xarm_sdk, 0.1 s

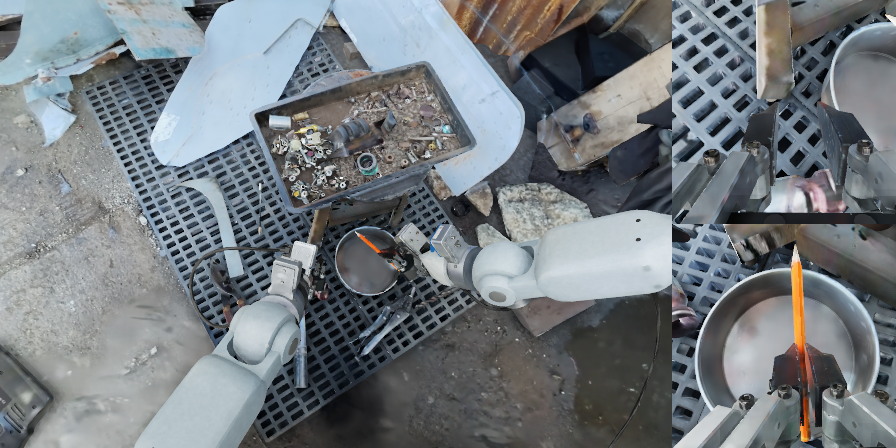R 425 -38 88, 35 46 -82, 77 -63 -2, 6. L 419 106 89, 60 -33 -73, -31 -94 17, 25. Camera 160 192 1006, 34 -14 -93, -5 -99 13
right.set_servo_cartesian([424.8, -37.7, 88.2, -178.8, -35.1, 50.1])
right.set_gripper_position(48)
left.set_servo_cartesian([419.2, 105.8, 89.3, 167.0, -41.7, -9.3])
left.set_gripper_position(208)

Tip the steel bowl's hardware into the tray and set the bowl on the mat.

right.set_servo_cartesian([426.7, -34.5, 71.8, -178.8, -35.0, 50.1])
right.set_gripper_position(0)
left.set_servo_cartesian([410.8, 116.2, 90.1, 167.0, -41.5, -9.3])
left.set_gripper_position(215)
